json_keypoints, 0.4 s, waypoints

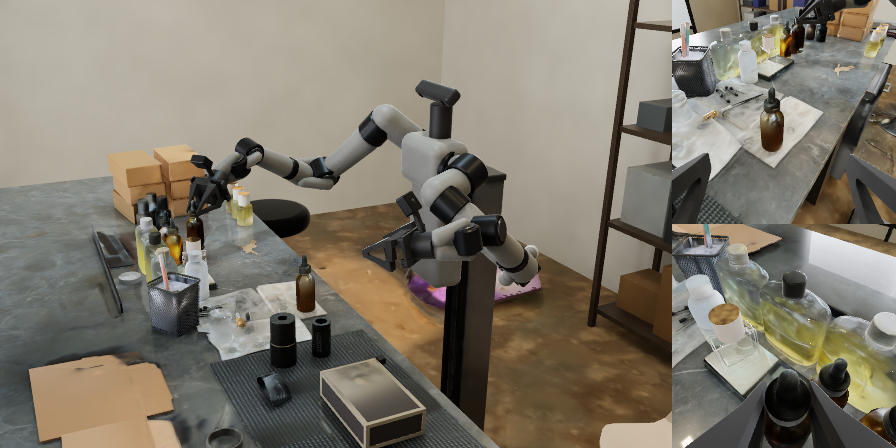R 687 -82 147, 66 62 -43, 68 -73 0, 27. L 400 409 189, 59 -78 -22, -80 -60 0, 88. Base. Camera 1009 1699 758, -35 -87 -34, -93 37 0
{"right": {"points": [607.6, -155.9, 198.6, 670.6, -64.4, 147.4, 702.9, -99.0, 147.2]}, "left": {"points": [329.6, 502.0, 216.1, 356.5, 376.0, 189.2, 443.2, 441.1, 189.2]}, "base": [0.0, 0.0, 0.000]}

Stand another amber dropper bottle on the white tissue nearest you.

{"right": {"points": [584.3, -69.5, 208.7, 627.4, 31.6, 157.5, 656.7, 12.9, 157.1]}, "left": {"points": [330.2, 501.7, 215.6, 355.4, 374.9, 188.7, 443.8, 440.3, 188.2]}}
